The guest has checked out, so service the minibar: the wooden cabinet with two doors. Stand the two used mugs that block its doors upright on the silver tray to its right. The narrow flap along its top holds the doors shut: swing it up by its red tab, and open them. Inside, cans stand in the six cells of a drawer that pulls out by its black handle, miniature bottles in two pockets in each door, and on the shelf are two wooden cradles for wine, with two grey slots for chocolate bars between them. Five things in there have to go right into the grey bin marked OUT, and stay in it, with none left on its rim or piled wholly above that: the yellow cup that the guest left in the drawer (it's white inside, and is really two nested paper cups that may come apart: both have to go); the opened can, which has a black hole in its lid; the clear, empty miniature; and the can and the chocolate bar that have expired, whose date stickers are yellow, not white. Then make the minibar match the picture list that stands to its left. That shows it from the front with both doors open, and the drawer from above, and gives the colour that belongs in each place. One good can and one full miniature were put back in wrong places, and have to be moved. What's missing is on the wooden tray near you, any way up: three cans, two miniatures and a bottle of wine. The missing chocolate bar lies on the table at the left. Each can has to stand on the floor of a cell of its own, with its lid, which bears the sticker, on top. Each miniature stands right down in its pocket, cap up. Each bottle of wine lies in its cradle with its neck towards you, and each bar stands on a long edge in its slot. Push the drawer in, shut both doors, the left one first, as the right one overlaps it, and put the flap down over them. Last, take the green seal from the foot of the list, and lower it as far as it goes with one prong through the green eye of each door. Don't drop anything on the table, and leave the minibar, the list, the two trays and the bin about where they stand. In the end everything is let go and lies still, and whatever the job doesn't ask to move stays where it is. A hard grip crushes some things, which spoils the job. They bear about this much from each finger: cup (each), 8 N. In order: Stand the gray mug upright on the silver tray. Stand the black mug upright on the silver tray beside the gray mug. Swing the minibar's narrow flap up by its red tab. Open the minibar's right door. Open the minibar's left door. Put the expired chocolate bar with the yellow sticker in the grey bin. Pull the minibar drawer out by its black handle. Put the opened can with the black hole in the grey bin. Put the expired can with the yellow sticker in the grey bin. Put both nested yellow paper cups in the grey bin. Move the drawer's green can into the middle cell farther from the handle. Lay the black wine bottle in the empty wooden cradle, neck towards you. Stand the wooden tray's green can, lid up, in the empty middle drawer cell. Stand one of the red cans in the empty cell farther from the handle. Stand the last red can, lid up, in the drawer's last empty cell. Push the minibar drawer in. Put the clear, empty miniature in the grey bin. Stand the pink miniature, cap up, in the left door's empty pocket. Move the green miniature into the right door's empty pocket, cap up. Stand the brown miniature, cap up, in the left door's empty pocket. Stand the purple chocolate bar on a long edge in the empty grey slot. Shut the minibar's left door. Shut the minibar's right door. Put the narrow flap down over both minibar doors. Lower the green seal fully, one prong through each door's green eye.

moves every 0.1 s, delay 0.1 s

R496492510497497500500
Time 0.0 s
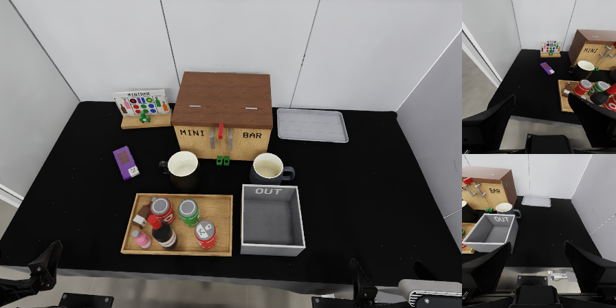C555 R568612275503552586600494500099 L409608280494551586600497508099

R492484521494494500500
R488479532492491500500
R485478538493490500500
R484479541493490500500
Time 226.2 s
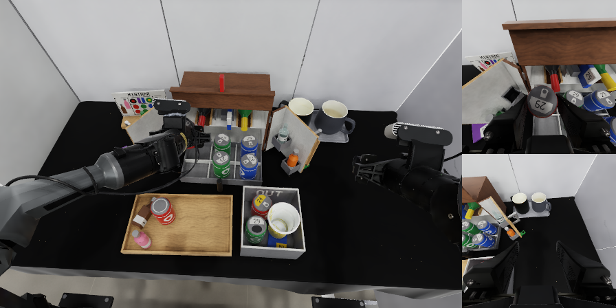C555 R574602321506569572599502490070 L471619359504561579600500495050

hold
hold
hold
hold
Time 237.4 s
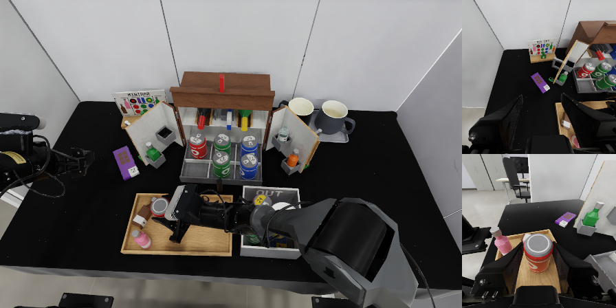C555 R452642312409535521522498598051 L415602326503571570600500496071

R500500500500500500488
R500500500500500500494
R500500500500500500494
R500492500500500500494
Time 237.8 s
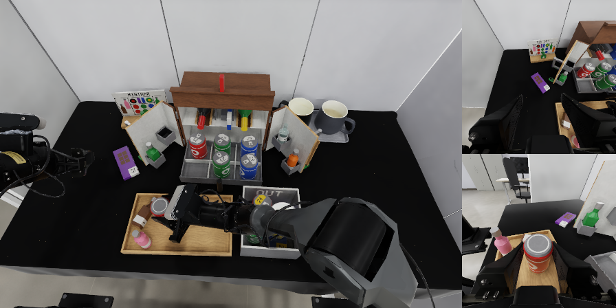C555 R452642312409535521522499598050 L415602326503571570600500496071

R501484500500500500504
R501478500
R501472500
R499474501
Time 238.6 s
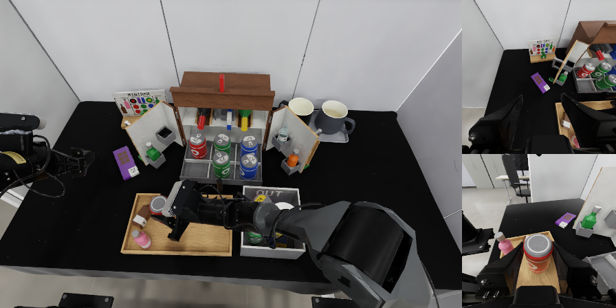C555 R453638312410538520522500598050 L415602326503571570600500496071

R499486501502500503500
R499488500
R499492500
R499496500
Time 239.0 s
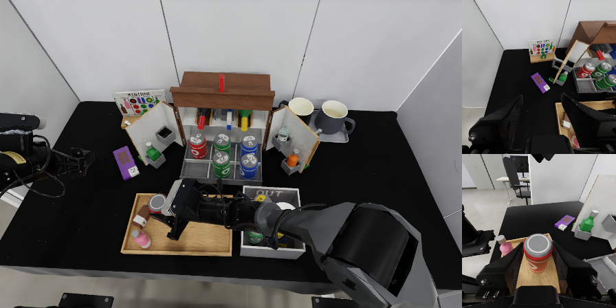C555 R453636312409536521522499598050 L415602326503571570600500496071

hold
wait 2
R501495502495503503500
R501490503490506506500
R502486504485509509500
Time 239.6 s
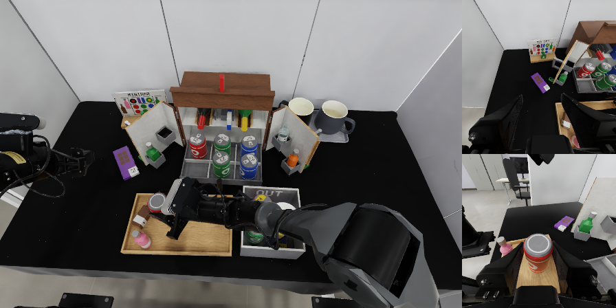C555 R453634312409535521523501597050 L415602326503571570600500496071

R503484505482510511500
R504486504481511512500
R506488504481510511500
R507489504481510511500
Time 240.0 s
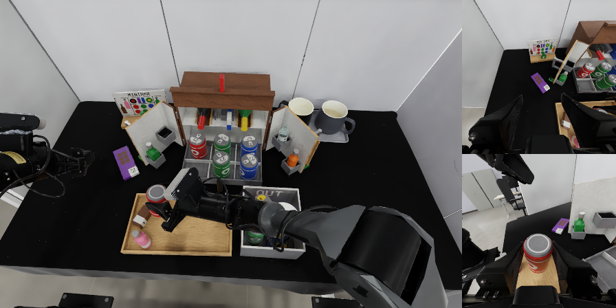C555 R453628315408528527533520592050 L415602326503571570600500496071

R507489504480510511500
R507489504480509512500
R507489504481509512500
R508489504481509513500
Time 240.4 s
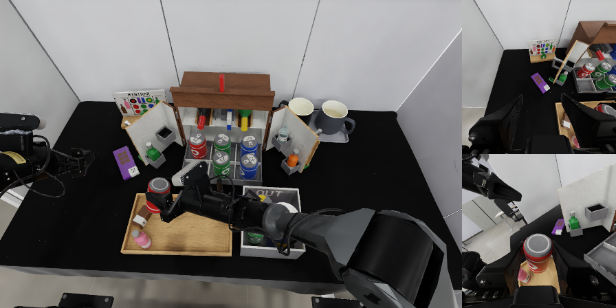C555 R455623317408521534539543581050 L415602326503571570600500496071

R509489505481509513500
R509489505481508513500
R509489505481508513500
R510490505482508513500
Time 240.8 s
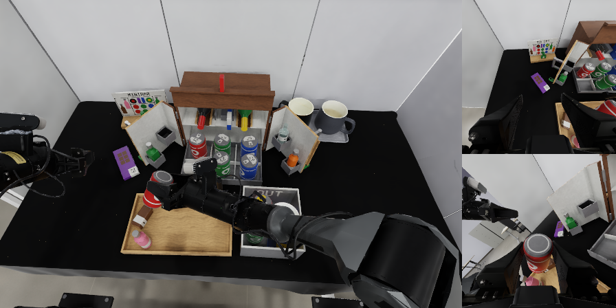C555 R457618319410514540539563567050 L415602326503571570600500496071

R511490505482508513500
R511490505482508514500
R511491505482507514500
R511491505482507515500
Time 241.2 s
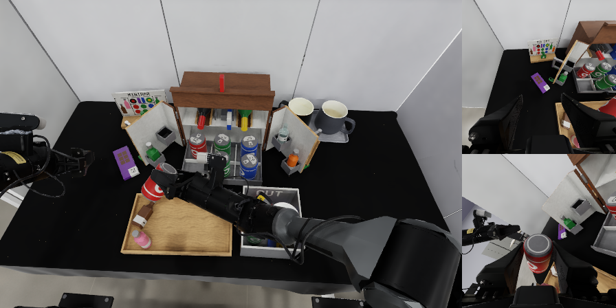C555 R460613322412508547534580549050 L415602326503571570600500496071

R512491505483507515500
R513491506483507515500
R513492506483507515500
R513492505483507515500
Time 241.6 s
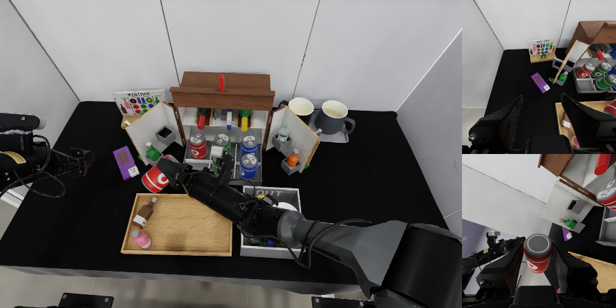C555 R464609324416502554523592531050 L415602326503571570600500496071

R514492505483507516500
R514493505484506516500
R515493505484506516500
R515494505485506516500
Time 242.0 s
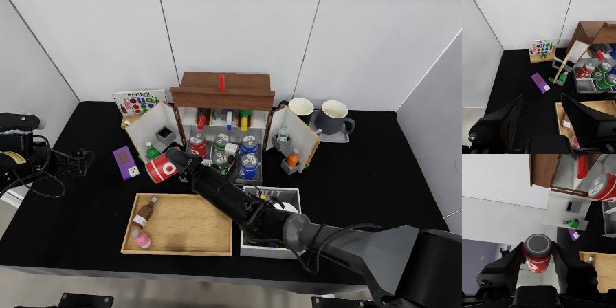C555 R468605327421497562507599513050 L415602326503571570600500496071

R516494506485506516500
R517494506485506517500
R517495505485506517500
R516496505487505516500
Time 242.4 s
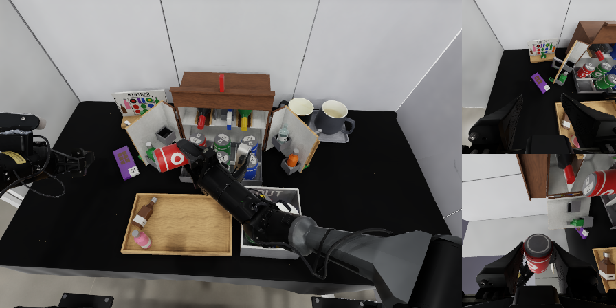C555 R473602329428493569488599497050 L415602326503571570600500496071

R514497504488505514500
R509500502492503509500
R505502500496501504500
R501504498
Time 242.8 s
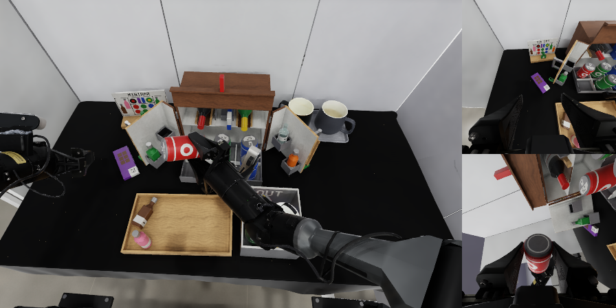C555 R477599331434491574472595487050 L415602326503571570600500496071

R500505497
R500505497
R500505497
R500504498
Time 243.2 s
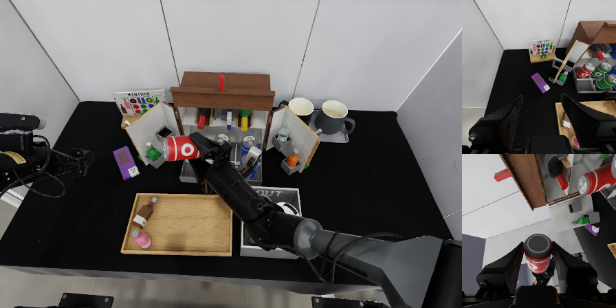C555 R477600331434491574472595486050 L415602326503571570600500496071

R499502498
R499501499
hold
L514497503502502495500
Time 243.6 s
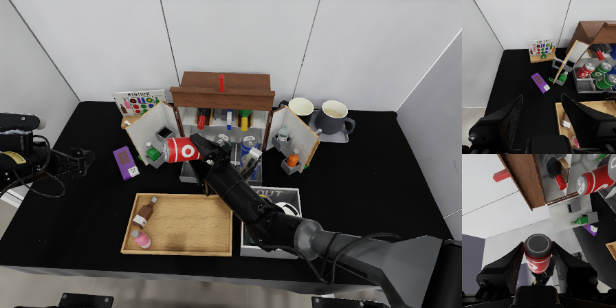C555 R477600331433491574472595486050 L415602326503571570600500496071

L527495507505505491500
L539493508508507486500
L545492508509507483500
L536493506507505486500
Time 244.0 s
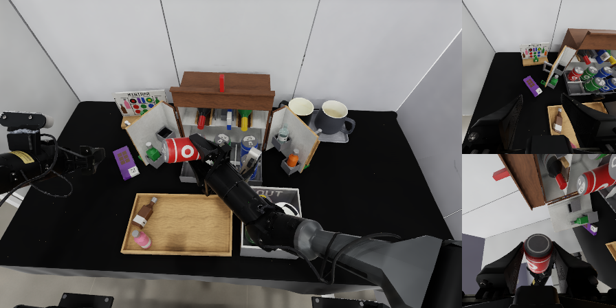C555 R477600331433491574472595486050 L423601328514567573599491490071

L536490504507504485500
L539488503507504483500
L532489502506504485500
L533488500506503484500
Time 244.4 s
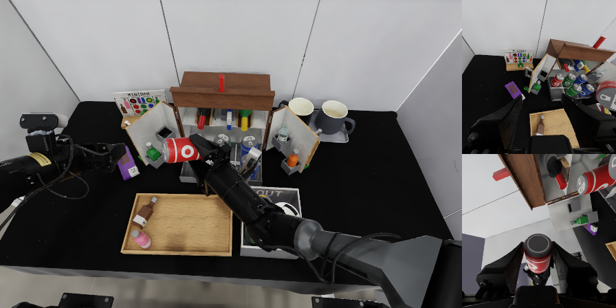C555 R477600331433491574472595486050 L435599329528558576596475483071

L537486498506504481500
L528488498505503486500
L528486497505502484500
L531484495505502482500
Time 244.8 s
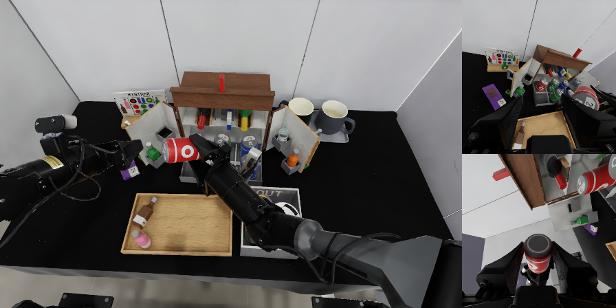C555 R477600331433491574472595486050 L445597329540549577589460479071

L535483492504502477500
L534481491503501475500
L530482490502500474500
L527482489502499475500
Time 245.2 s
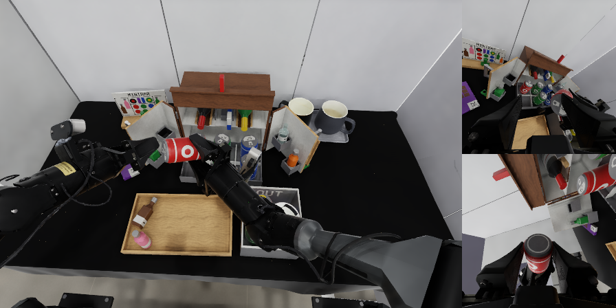C555 R477600331433491574472595486050 L455594327550538577580444476071

L522484488500497475500
L519486487499496475500
L514490487497494475500
L510493487495493476500
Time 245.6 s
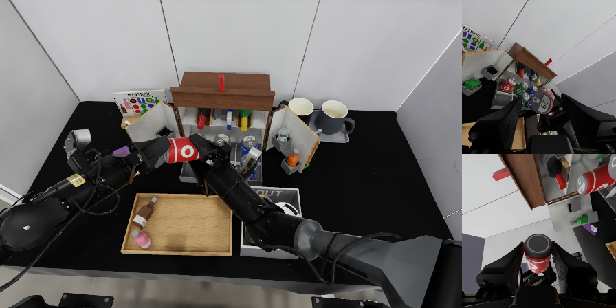C555 R477600331433491574472595486050 L463591323557525578563425478071

L504497488494492479500
L500500489494492483500
L498501490495493487500
L497501492496495490500
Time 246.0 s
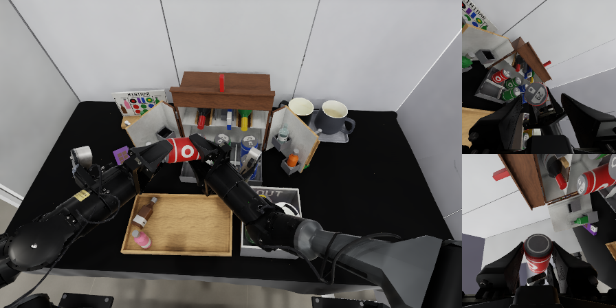C555 R477600331433491574472595486050 L466591320555518582544411490071

L497502493497496492500
L497502494497496493500
L497503494497496493500
L497501495498497495500
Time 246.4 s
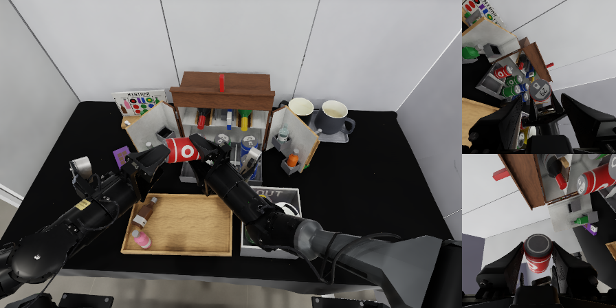C555 R477600331433491574472595486050 L465594317551518584536407498071

L498498496499499497500
L500496497
L500496497
L501495497
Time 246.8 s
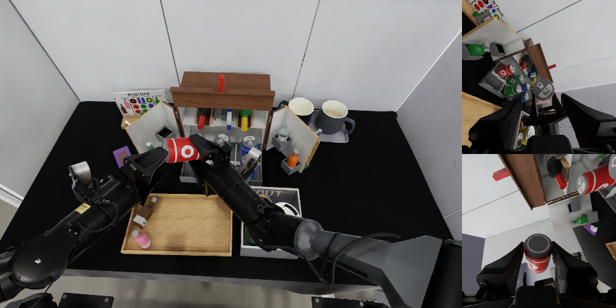C555 R477600331433491574472595486050 L464595317549519585534406502071

L501495498
L501496498
L501497499
L501498499
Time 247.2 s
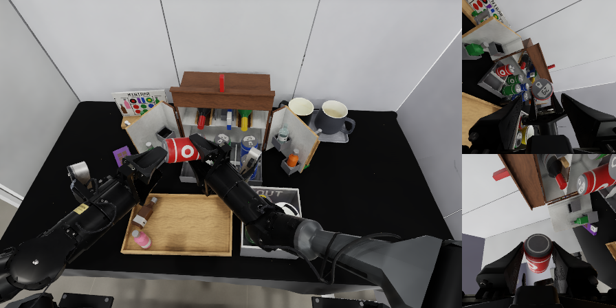C555 R477600331433491574472595486050 L464594317549518585533406501071

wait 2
L505501506
L509503513
L508503512
L510503513
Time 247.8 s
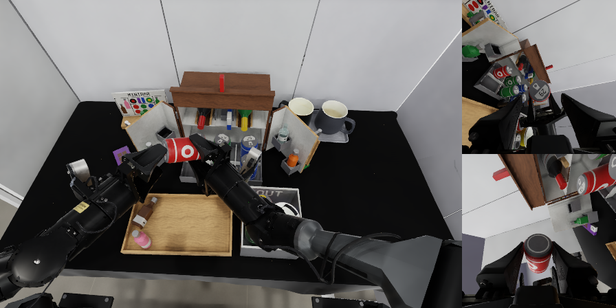C555 R477600331433491574472595486050 L465593318550516585533406499071

L510505512
L509502513
L507502510
L507502509
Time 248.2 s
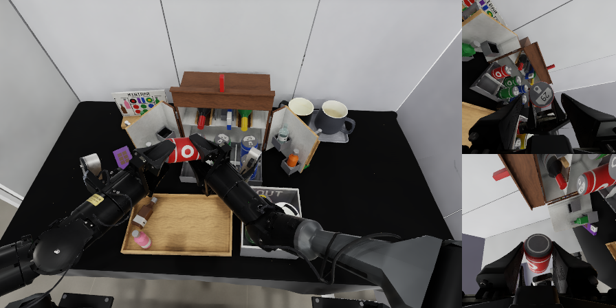C555 R477600331433491574472595486050 L468595321550517585534406499071

L507502509
L507502510
L507503510
L506503509
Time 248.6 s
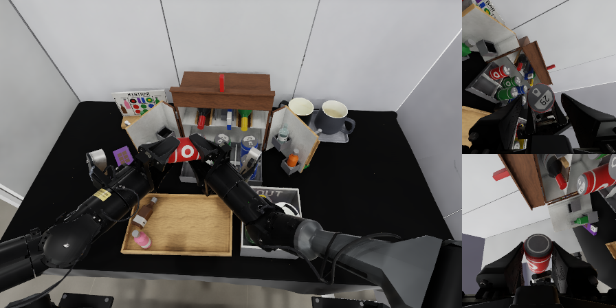C555 R477600331433491574472595486050 L469595324550517585534406499071

L504502507
L503502505
L502501503499500500495
L502502503499500500495
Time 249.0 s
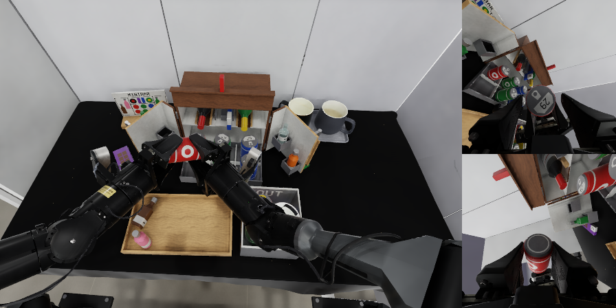C555 R477600331433491574472595486050 L470595325550517585534406499070

L502502503499500500491
L502502503499500500491
L501501502499500500491
L500501501499500500491
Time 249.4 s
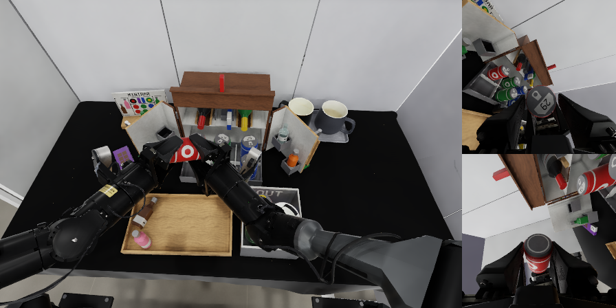C555 R477600331433491574472595486050 L471596326550517585534406499058

L500500500499500500491
L500500500499500500491
L500500500500500500491
L500499500500500500495
